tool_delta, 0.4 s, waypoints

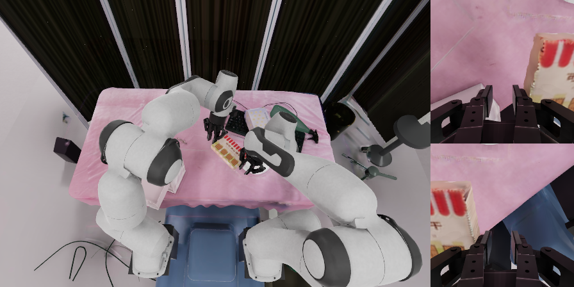R 154 950 390, -34 91 -22, 67 8 -74, 25. L 8 951 541, -18 91 -36, 73 -12 -67, 25. Camera 1159, 2 88 48, 100 -2 0

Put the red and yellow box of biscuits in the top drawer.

R419471457499493494501 L408502463496493493501
